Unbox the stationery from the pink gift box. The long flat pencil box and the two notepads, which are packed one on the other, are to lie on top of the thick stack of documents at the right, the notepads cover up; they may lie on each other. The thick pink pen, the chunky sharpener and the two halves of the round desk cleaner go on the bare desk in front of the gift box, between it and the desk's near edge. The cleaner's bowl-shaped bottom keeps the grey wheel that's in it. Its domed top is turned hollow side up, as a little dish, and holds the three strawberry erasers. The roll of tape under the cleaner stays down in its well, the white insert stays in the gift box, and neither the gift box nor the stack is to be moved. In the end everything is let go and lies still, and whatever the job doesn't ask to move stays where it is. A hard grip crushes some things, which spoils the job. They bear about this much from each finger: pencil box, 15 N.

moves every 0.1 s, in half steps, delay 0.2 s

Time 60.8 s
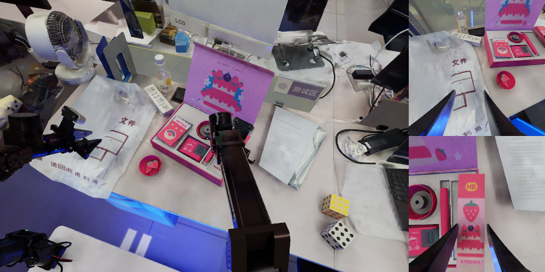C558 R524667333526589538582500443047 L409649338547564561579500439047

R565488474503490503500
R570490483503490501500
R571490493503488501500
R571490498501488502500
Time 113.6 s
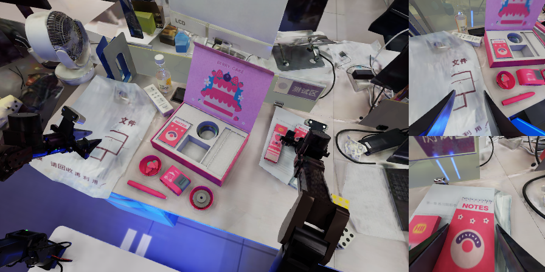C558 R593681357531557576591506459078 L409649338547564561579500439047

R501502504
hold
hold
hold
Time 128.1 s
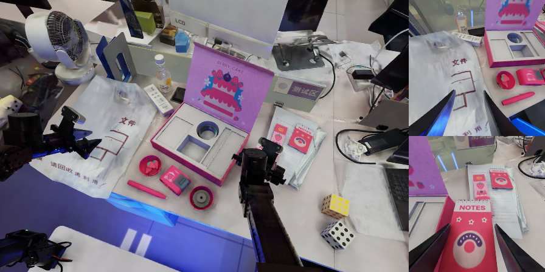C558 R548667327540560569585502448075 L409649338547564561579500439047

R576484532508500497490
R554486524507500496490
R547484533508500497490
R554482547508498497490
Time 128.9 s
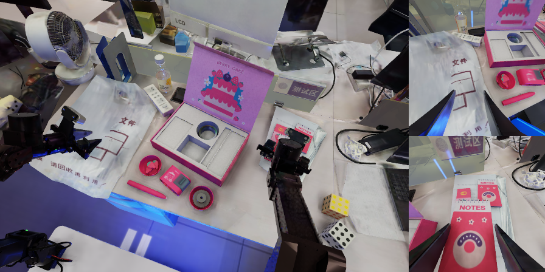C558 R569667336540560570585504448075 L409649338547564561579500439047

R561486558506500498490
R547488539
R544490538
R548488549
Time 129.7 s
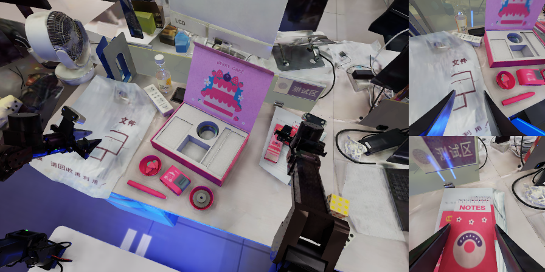C558 R586668351539561570585505448075 L409649338547564561579500439047

R535512537
R527504525
R516502516
R506502513506500498490
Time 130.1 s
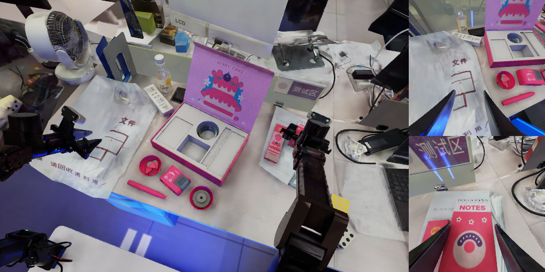C558 R592673355538561569585505448075 L409649338547564561579500439047

R504504511508500497490
R506502511507500496490
R506498511507500496490
R506498511507502496490
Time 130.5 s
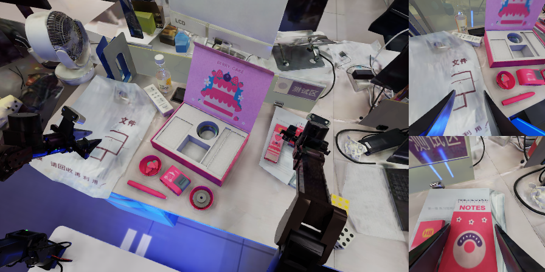C558 R593676356538562569585506448075 L409649338547564561579500439047

R506500511507502496490
R508500510507502496490
R507500508507500496490
R504498507505500496490
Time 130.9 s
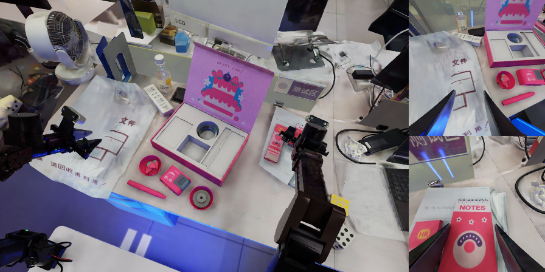C558 R593678356538561569585506448075 L409649338547564561579500439047

R504496507
R504496505
R504496505
R504496505
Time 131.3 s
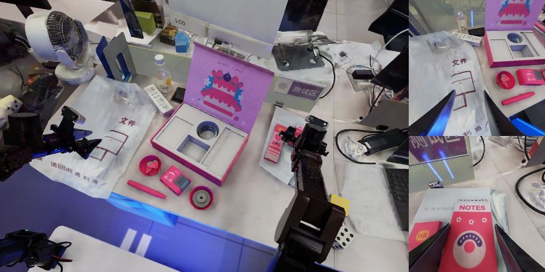C558 R593679357538560570585506448075 L409649338547564561579500439047

R503496503
R503496503
R503496501
hold
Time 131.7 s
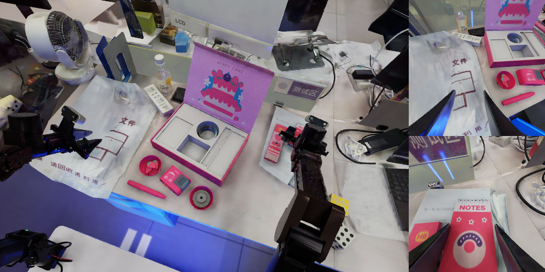C558 R593679357539560570585506448075 L409649338547564561579500439047

hold
hold
hold
hold
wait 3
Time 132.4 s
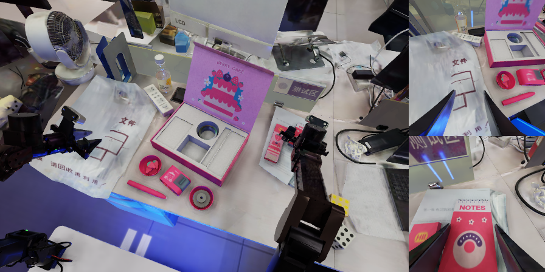C558 R594679357539559570585506448075 L409649338547564561579500439047

R501500502500500500514
R501498502500500500511
R500498500500500500508
hold
hold
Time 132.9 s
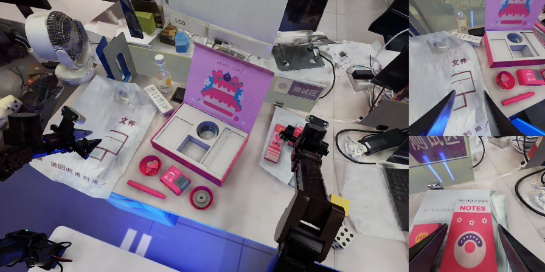C558 R594678357539559571585506448085 L409649338547564561579500439047

hold
R495462491
R490422482
R476404459
R467410444
R460446435
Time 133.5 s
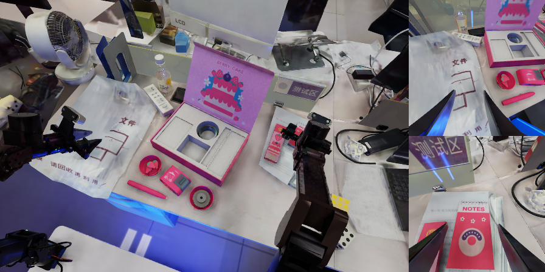C558 R593670355539559570585506448085 L409649338547564561579500439047

R460468437
R465478446
R479482469
R482482477
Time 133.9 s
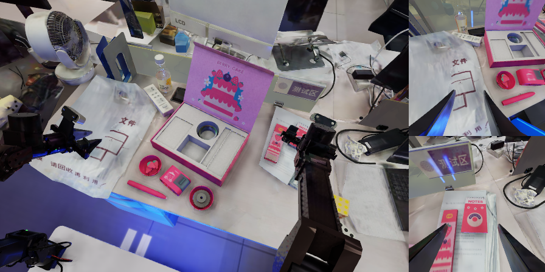C558 R586660343539560570585505448085 L409649338547564561579500439047

R481486475
R481486475
R485486480
R488490483
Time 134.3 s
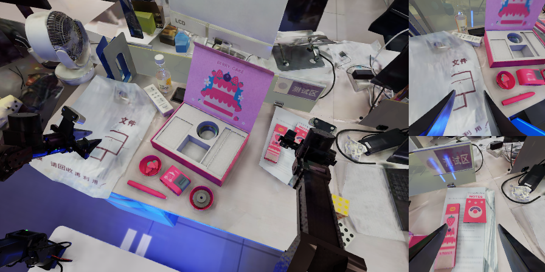C558 R583657338539560570585505448085 L409649338547564561579500439047

R489490485
R489490487
R490490489
R490492489
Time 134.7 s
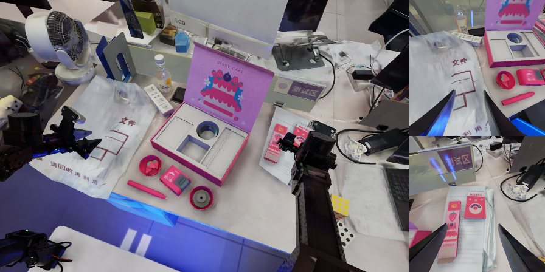C558 R581655335539559570585505448085 L409649338547564561579500439047

R491494491
R494496494
R497498497
R497498499
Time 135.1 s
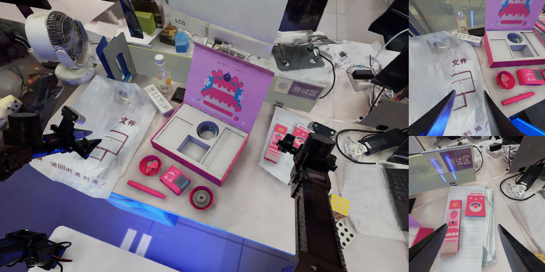C558 R580654333539559570586505448085 L409649338547564561579500439047

hold
hold
hold
hold
hold
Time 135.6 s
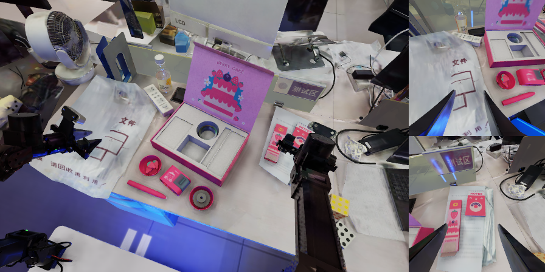C558 R580654333539559571585505448085 L409649338547564561579500439047

hold
hold
hold
hold
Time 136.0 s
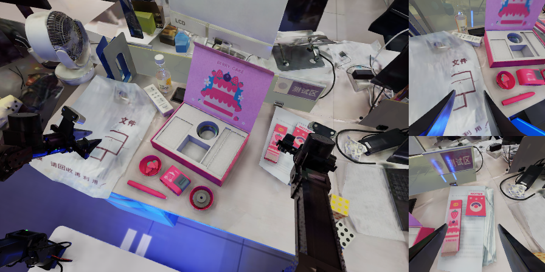C558 R579654333539559571585505448085 L409649338547564561579500439047

hold
hold
hold
hold
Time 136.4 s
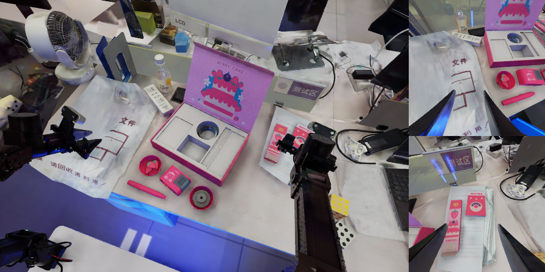C558 R579654333539559571585505448085 L409649338547564561579500439047

hold
hold
hold
hold
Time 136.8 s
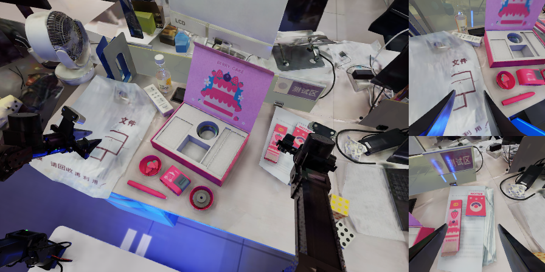C558 R579654333539559571585505448085 L409649338547564561579500439047

done
